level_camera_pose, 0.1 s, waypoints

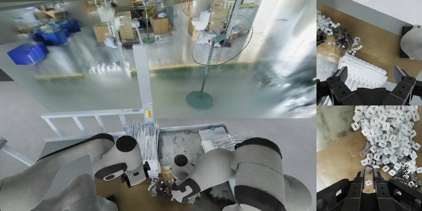R 96 1051 311, 0 100 0, -36 0 -93, 14. L -133 769 246, -2 100 -2, -91 -3 -42, 85. Camera 1083, -2 71 70, 100 3 0
R524763328500600500464500407014 L467692312498600498409497458085

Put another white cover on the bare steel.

R524762328500600500463500407000 L467692311
